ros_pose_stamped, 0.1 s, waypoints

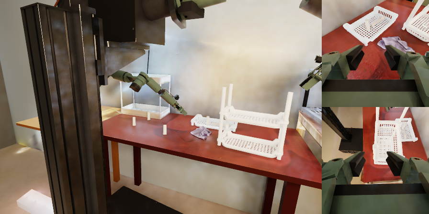R 342 -587 335, -5 60 -80, 100 7 -1, 46. L 449 -21 117, 55 -49 -68, -66 -75 0, 45. Camera -568 -495 429, 82 51 -24, 53 -85 1
right_pose: {position: {x: 0.3416, y: -0.5867, z: 0.3352}, orientation: {x: -0.649, y: -0.691, z: -0.214, w: 0.237}}
right_gripper: {position: 0.0458}
left_pose: {position: {x: 0.4490, y: -0.0214, z: 0.1166}, orientation: {x: 0.856, y: -0.327, z: 0.376, w: 0.141}}
left_gripper: {position: 0.0448}

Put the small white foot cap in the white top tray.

right_pose: {position: {x: 0.3413, y: -0.5870, z: 0.3323}, orientation: {x: -0.650, y: -0.689, z: -0.217, w: 0.234}}
right_gripper: {position: 0.0461}
left_pose: {position: {x: 0.3706, y: 0.0220, z: 0.1118}, orientation: {x: 0.860, y: -0.317, z: 0.376, w: 0.134}}
left_gripper: {position: 0.0464}
